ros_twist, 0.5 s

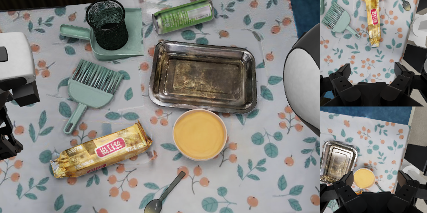R 352 -257 294, 2 2 -100, -98 -18 -2, 82. L 356 219 281, 2 -1 -100, -98 -22 -2, 82. Camera 107 2 872, 40 -4 -92, -9 -100 0

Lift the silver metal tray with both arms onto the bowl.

right_twist: {linear: {x: 0.132, y: 0.003, z: -0.140}, angular: {x: -0.01, y: -0.01, z: 0.95}}
right_gripper: {position: 0.042}
left_twist: {linear: {x: 0.156, y: -0.179, z: -0.124}, angular: {x: 0.01, y: 0.01, z: 0.83}}
left_gripper: {position: 0.042}
